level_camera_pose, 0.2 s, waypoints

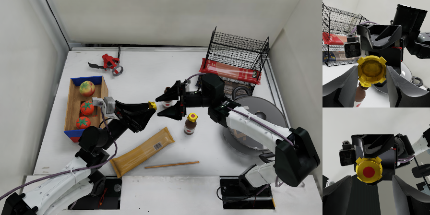R 1 659 377, -99 13 3, 10 87 -48, 54. L -40 650 364, 70 -35 62, 46 -44 -77, 38. Camera 951, 1 87 49, 100 -1 0
R500665344401513503510587452054 L490663341570465562546456423038

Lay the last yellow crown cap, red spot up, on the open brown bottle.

R500664345401511505508589454055 L490662341570465562546456423032
